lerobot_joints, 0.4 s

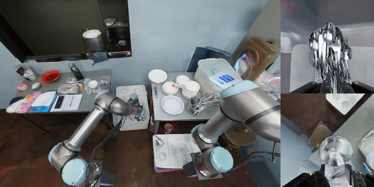R joints 12 -92 79 -91 -83 -27, 276 -880 452, 17 -20 -97, 76 65 0, 42. L joints 53 -13 71 -153 -96 -41, 655 36 -315, 1 -13 -99, -6 99 -13, 12. Camera -97 50 971, 62 -3 -78, -7 -100 -1
{"right_j1.pos": 12.3, "right_j2.pos": -91.6, "right_j3.pos": 79.3, "right_j4.pos": -91.0, "right_j5.pos": -83.0, "right_j6.pos": -26.8, "right_grip.pos": 48, "left_j1.pos": 52.8, "left_j2.pos": -13.2, "left_j3.pos": 71.5, "left_j4.pos": -153.0, "left_j5.pos": -95.9, "left_j6.pos": -40.6, "left_grip.pos": 13}

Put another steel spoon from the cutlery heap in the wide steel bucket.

{"right_j1.pos": 12.3, "right_j2.pos": -91.6, "right_j3.pos": 79.3, "right_j4.pos": -91.0, "right_j5.pos": -83.0, "right_j6.pos": -26.8, "right_grip.pos": 48, "left_j1.pos": 51.1, "left_j2.pos": -11.5, "left_j3.pos": 74.7, "left_j4.pos": -160.1, "left_j5.pos": -98.4, "left_j6.pos": -39.9, "left_grip.pos": 14}
